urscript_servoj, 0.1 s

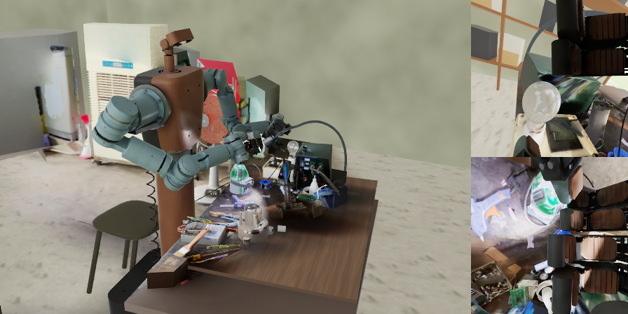R joints 144 -116 17 47 -78 30 -77, 249 166 141, 14 -18 -97, -33 -94 12, 0, tips -68 -88 89, -68 -96 101, -41 -91 85, -14 -82 62, 5 -92 51. L joints -92 -63 -136 66 -111 -131 -33, 366 419 144, 80 2 -60, 32 -86 40, 147, tips -81 47 121, -118 210 87, -92 222 82, -12 82 61, 8 92 53. Camera 862 -1613 842, -32 88 -34, 94 34 0
servoj([2.5108, -2.0197, 0.2937, 0.8199, -1.3646, 0.5194, -1.3526]) # right
rq_move(255) # right
set_thumb([-0.068, -0.088, 0.089]) # right
set_index([-0.068, -0.096, 0.101]) # right
set_middle([-0.041, -0.091, 0.085]) # right
set_ring([-0.014, -0.082, 0.062]) # right
set_little([0.005, -0.092, 0.051]) # right
servoj([-1.6130, -1.1016, -2.3811, 1.1519, -1.9354, -2.2811, -0.5675]) # left
rq_move(1) # left
set_thumb([-0.081, 0.047, 0.121]) # left
set_index([-0.118, 0.210, 0.087]) # left
set_middle([-0.092, 0.222, 0.082]) # left
set_ring([-0.012, 0.082, 0.061]) # left
set_little([0.008, 0.092, 0.053]) # left

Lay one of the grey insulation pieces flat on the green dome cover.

servoj([2.4762, -2.1137, 0.3020, 0.6981, -1.3245, 0.5266, -1.4497]) # right
set_middle([-0.041, -0.090, 0.085]) # right
servoj([-1.6157, -1.0965, -2.3832, 1.1462, -1.9391, -2.2849, -0.5702]) # left
